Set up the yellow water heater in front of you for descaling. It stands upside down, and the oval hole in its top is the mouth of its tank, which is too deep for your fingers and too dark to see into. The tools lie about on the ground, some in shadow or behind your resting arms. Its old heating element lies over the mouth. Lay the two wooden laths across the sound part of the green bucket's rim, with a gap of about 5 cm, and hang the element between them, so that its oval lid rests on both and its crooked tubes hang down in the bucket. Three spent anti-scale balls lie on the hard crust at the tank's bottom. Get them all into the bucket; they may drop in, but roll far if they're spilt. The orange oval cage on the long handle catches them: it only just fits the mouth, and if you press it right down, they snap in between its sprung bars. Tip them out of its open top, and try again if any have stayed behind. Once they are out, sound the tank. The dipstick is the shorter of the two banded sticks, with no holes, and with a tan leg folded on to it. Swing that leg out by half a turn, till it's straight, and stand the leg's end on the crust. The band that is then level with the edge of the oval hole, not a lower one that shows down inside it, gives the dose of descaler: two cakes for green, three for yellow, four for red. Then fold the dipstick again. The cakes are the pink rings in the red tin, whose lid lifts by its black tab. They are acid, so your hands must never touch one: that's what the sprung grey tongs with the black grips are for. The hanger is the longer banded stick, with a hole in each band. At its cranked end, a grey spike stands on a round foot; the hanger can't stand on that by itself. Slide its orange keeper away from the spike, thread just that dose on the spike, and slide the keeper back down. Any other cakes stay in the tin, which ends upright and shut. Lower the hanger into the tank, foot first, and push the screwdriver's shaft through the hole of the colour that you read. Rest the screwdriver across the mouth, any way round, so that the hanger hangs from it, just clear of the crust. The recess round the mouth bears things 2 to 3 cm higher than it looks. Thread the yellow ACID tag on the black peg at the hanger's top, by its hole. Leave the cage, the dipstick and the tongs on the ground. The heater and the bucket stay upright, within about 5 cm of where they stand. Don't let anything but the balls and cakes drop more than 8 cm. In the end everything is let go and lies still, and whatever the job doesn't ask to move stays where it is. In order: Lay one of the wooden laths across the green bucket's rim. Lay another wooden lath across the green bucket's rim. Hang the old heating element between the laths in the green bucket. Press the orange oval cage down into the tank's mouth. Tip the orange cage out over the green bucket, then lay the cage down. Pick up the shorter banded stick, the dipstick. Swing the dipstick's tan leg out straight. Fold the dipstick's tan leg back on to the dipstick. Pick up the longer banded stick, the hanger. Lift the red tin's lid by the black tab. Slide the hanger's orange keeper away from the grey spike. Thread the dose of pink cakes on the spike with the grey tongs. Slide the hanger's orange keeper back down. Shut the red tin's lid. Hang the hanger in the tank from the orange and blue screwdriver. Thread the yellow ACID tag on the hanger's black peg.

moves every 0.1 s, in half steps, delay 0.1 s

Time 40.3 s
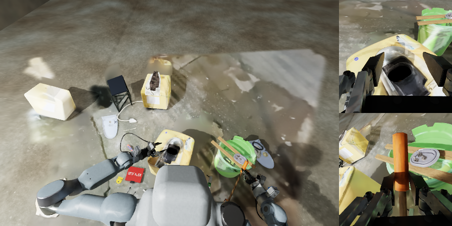C552 R619763333492545589590542487022e602696185 L486757370577540550554500416060e364695276

R415398562536478500490
R410400563536478500490
R410402565536478500490
R404404564536480500490
R404406564536482500490e539564548
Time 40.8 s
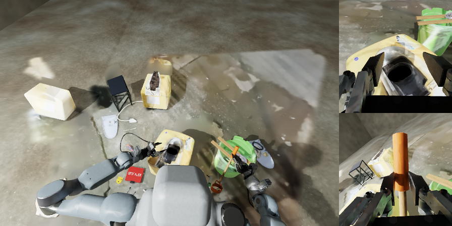C552 R598738350474514596590541518022e607706190 L486757370577540550554500416060e364695276

R399410563537484502490e545566559
R399410563537484502490
R393416560535486500490
R390418558533490500490
R393432547527492501490
